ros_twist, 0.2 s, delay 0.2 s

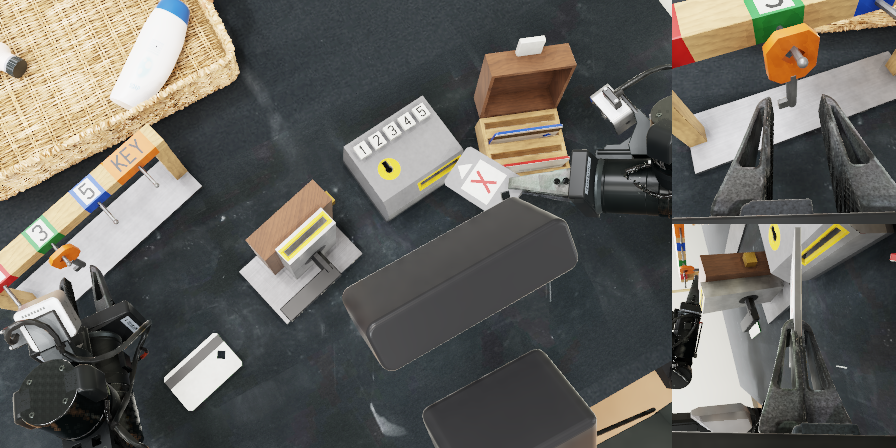R 264 -199 121, 56 67 -49, -24 -43 -87, 4. L 411 279 107, 92 -9 -39, -9 -100 2, 31. Camera 199 76 817, 18 -10 -98, -49 -87 0

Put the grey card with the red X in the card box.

right_twist: {linear: {x: 0.006, y: -0.034, z: 0.013}, angular: {x: -0.29, y: -0.38, z: 0.47}}
right_gripper: {position: 0.000}
left_twist: {linear: {x: 0.000, y: 0.000, z: 0.000}, angular: {x: 0.00, y: 0.00, z: 0.00}}
left_gripper: {position: 0.031}
